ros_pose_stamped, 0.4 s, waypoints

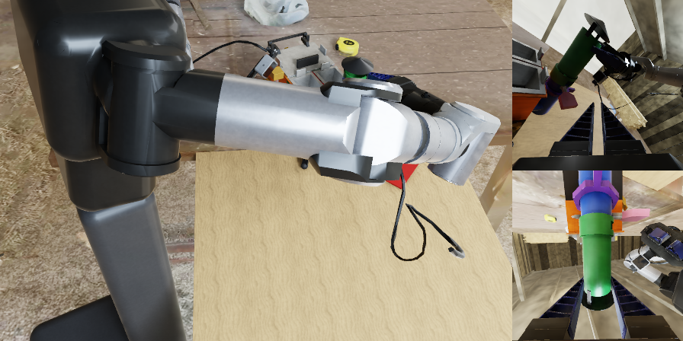R 458 -69 285, -2 97 -24, -100 -1 1, 48. L 349 -78 223, 71 -70 -2, -49 -52 69, 15. Camera -108 -718 895, 32 61 -73, 89 -46 0
right_pose: {position: {x: 0.4577, y: -0.0691, z: 0.2853}, orientation: {x: -0.557, y: 0.557, z: 0.442, w: 0.429}}
right_gripper: {position: 0.0478}
left_pose: {position: {x: 0.3489, y: -0.0785, z: 0.2231}, orientation: {x: 0.714, y: -0.003, z: 0.502, w: 0.489}}
left_gripper: {position: 0.0148}

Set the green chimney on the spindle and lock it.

right_pose: {position: {x: 0.4577, y: -0.0692, z: 0.2818}, orientation: {x: -0.557, y: 0.557, z: 0.443, w: 0.428}}
right_gripper: {position: 0.0027}
left_pose: {position: {x: 0.3487, y: -0.0784, z: 0.2232}, orientation: {x: 0.713, y: -0.002, z: 0.502, w: 0.489}}
left_gripper: {position: 0.0143}
